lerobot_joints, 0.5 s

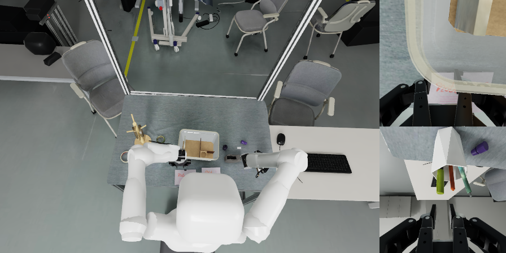R joints -97 -37 149 -102 40 -16 79, 350 -461 184, 17 -80 -57, 98 18 4, 25. L joints -76 8 -118 -79 62 47 -18, 362 70 48, 0 0 -100, 1 -100 0, 41. Camera -19 35 1291, 48 -2 -88, 0 -100 2
{"right_j1.pos": -97.0, "right_j2.pos": -36.6, "right_j3.pos": 148.9, "right_j4.pos": -101.9, "right_j5.pos": 40.5, "right_j6.pos": -15.7, "right_j7.pos": 79.4, "right_grip.pos": 28, "left_j1.pos": -76.4, "left_j2.pos": 7.9, "left_j3.pos": -118.4, "left_j4.pos": -78.9, "left_j5.pos": 62.0, "left_j6.pos": 47.1, "left_j7.pos": -17.9, "left_grip.pos": 46}

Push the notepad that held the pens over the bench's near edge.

{"right_j1.pos": -97.0, "right_j2.pos": -36.6, "right_j3.pos": 148.9, "right_j4.pos": -102.0, "right_j5.pos": 40.5, "right_j6.pos": -15.7, "right_j7.pos": 79.4, "right_grip.pos": 30, "left_j1.pos": -71.4, "left_j2.pos": 4.0, "left_j3.pos": -116.7, "left_j4.pos": -77.5, "left_j5.pos": 62.2, "left_j6.pos": 50.1, "left_j7.pos": -5.2, "left_grip.pos": 79}
